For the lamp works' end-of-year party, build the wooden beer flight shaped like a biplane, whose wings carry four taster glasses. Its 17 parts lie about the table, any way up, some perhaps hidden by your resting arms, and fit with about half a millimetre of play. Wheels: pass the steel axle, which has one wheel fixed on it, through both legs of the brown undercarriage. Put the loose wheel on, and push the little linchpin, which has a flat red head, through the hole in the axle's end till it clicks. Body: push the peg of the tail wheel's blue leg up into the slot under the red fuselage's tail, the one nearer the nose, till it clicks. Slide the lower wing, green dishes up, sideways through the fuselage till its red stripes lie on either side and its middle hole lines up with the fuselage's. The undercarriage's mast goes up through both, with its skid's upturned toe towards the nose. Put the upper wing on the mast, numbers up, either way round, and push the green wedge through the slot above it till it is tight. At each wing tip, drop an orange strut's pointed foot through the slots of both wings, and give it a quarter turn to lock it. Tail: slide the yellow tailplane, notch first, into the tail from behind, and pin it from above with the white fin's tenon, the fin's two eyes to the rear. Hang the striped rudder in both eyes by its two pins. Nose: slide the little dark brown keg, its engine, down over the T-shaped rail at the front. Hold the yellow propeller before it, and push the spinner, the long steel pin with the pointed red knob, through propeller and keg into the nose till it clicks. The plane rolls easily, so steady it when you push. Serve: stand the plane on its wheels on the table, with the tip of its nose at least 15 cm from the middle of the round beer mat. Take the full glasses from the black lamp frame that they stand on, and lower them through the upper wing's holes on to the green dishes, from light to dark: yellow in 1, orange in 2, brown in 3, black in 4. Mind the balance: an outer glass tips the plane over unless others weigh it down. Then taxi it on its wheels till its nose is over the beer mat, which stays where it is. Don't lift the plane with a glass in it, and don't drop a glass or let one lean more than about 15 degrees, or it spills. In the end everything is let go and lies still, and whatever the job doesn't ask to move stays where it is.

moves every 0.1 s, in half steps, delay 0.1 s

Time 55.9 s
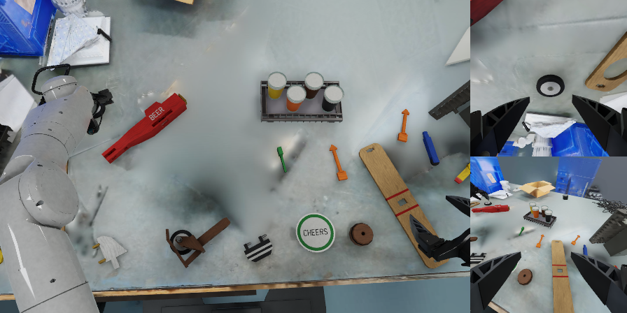C570 R600699294467558574590497543089e600668171 L397747382483588544408501462085e420648285

hold
L500512500500504500500e492512497
L500532502502514502500e482530495
L498540498502514502500e478534492
L496526494e488520495
L500508498
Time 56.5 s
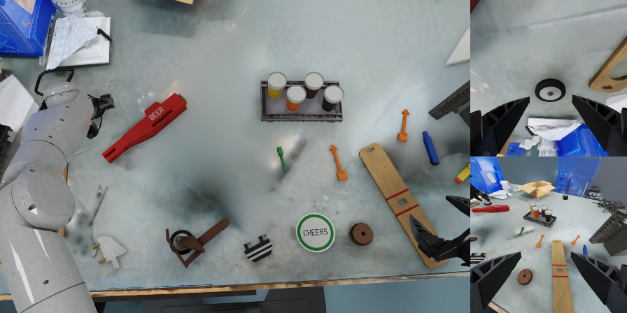C570 R600699294467558574590497543089e600668171 L397752382485587546405500469085e418651285

hold
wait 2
L500512504
L499520510
L502518504
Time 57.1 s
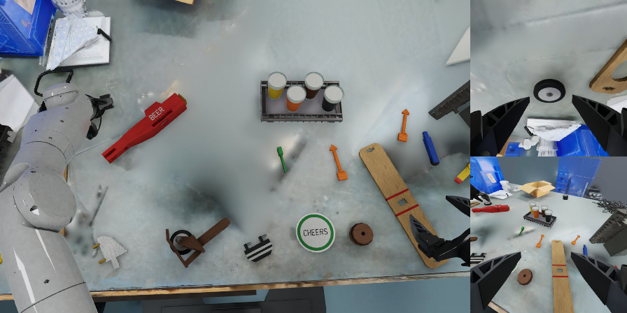C570 R600699294467558574590497543089e600668171 L396753383485587547405500469085e419653285

L504516502
L502516506
L500510502
L494500502500504506500
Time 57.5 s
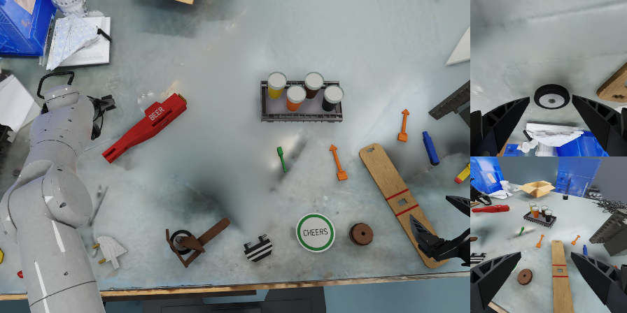C570 R600699294467558574590497543089e600668171 L397756384485587547405501469085e424656287

hold
hold
hold
hold
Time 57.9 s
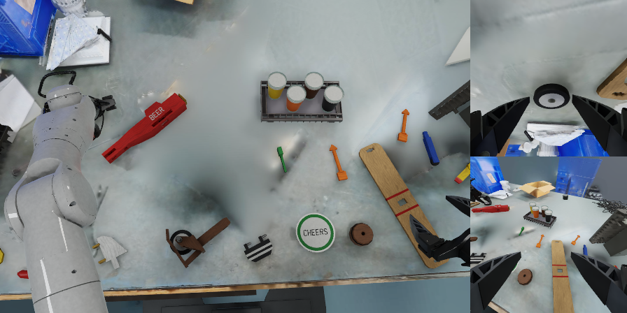C570 R600699294467558574590497543089e600668171 L397756384486587547405501469085e425656288

L498502502500500502460
L500502500500500502460
L504502500498502500460
L504502498498500500460
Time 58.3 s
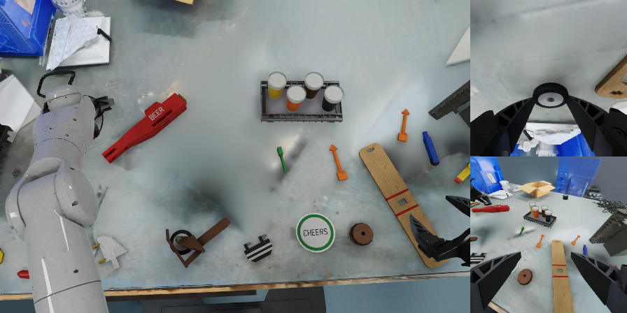C570 R600699294467558574590497543089e600668171 L396755384485587548405501469063e426656288

L502502498498500500460
L504502500500500500460
hold
L504502500
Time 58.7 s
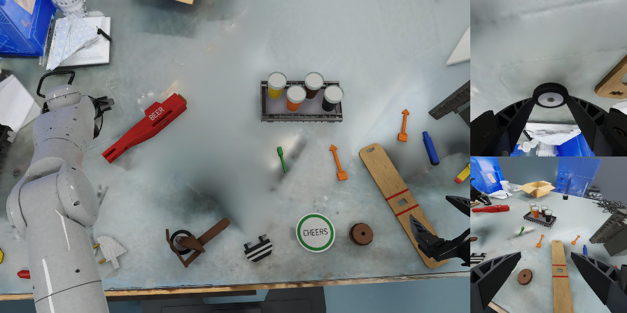C570 R600699294467558574590497543089e600668171 L396755384485587548405501469063e426656288

L504502498
L504502498
hold
hold
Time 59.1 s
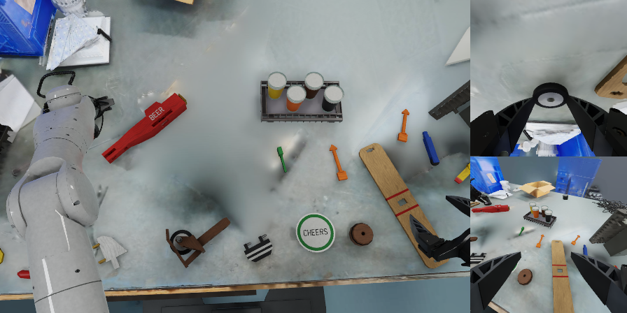C570 R600699294467558574590497543089e600668171 L396755384485587548405501469063e426656288

hold
L502502500498502500524
L502502500498502500524
L500502500500500500520
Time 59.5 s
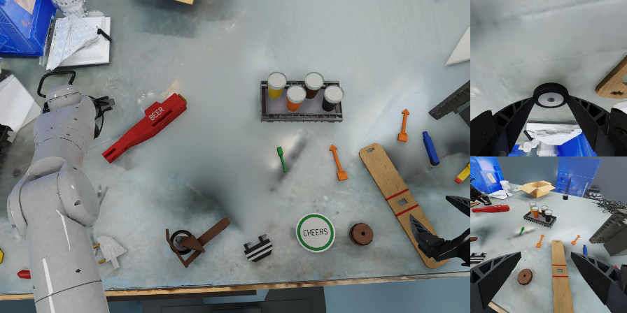C570 R600699294467558574590497543089e600668171 L397756384485587547405500469082e426656288

hold
hold
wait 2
L500492496
L503484492
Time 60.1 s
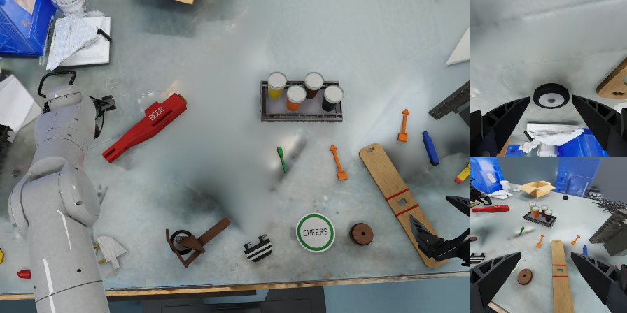C570 R600699294467558574590497543089e600668171 L397756383485587547405500469085e427654288

L503476492498500500500
L501474492
L498484496
L496492500
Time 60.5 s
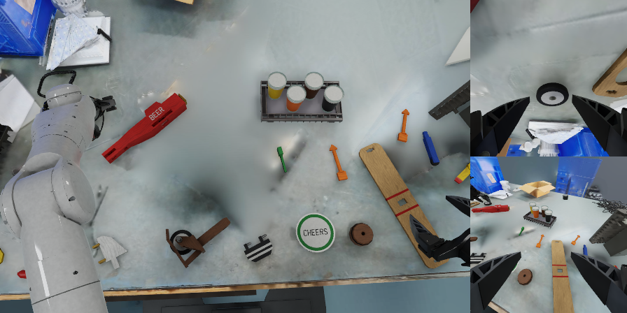C570 R600699294467558574590497543089e600668171 L398752382485587546405500469085e427650288

L496496500
L496496500
L496496502
L496498502
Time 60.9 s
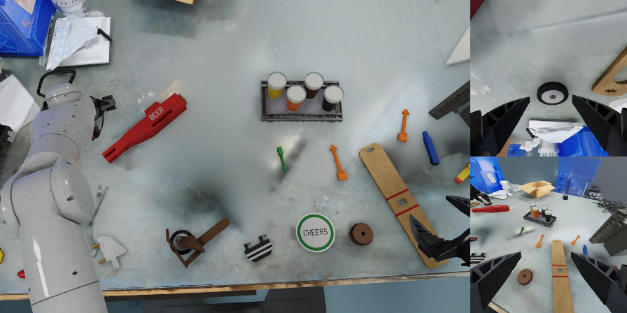C570 R600699294467558574590497543089e600668171 L398752382485587546405500469085e427649288

L496498500
L496500498
L496500500
L496498502
